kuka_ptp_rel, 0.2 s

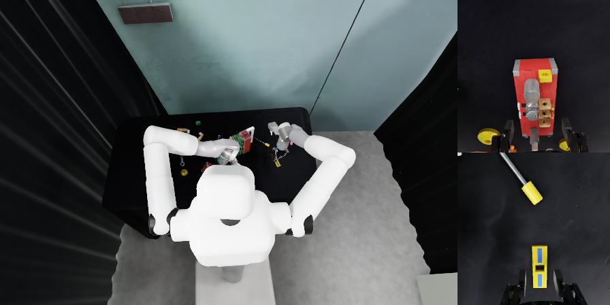R joints 97 42 -128 -76 124 53 -15, 457 -269 36, 0 1 -100, 34 -94 -1, 38. L joints -105 8 124 -99 -28 55 -54, 367 65 79, 11 23 -97, -89 45 1, 69. Camera -193 4 1278, 48 0 -88, 0 -100 0

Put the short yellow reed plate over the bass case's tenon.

R: PTP_REL {A1 -1.04, A2 -0.53, A3 -0.05, A4 0.75, A5 -0.50, A6 -0.73, A7 0.52}
R: GRIP(37.9)
L: GRIP(69.9)
